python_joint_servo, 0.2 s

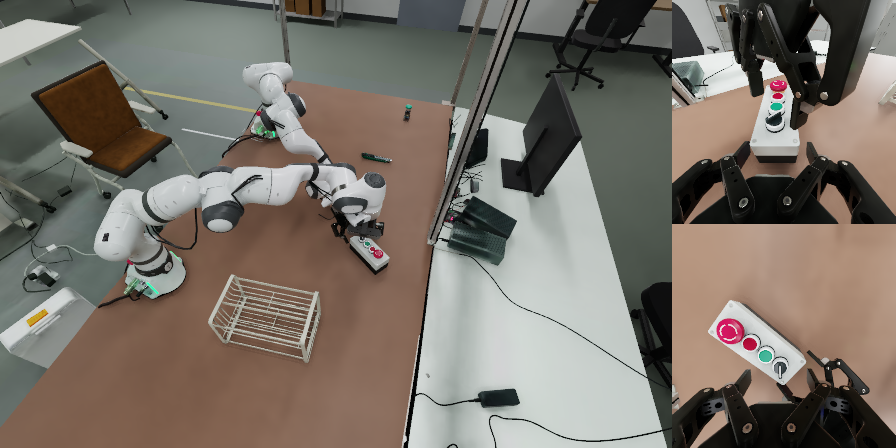R joints 21 62 7 -48 1 110 109, 700 -149 101, -6 11 -99, -99 -10 4, 88. L joints -61 82 22 -51 -31 184 2, 670 -134 50, 67 -49 -56, -59 -80 -1, 88. Camera 814 -944 1130, -18 61 -77, 96 30 1
right.servo_j([0.375, 1.083, 0.126, -0.838, 0.022, 1.914, 1.911])
right.gripper.move(0.088)
left.servo_j([-1.060, 1.429, 0.380, -0.889, -0.548, 3.218, 0.040])
left.gripper.move(0.088)

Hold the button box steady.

right.servo_j([0.371, 1.074, 0.128, -0.853, 0.026, 1.920, 1.905])
left.servo_j([-1.051, 1.465, 0.416, -0.821, -0.549, 3.176, 0.008])
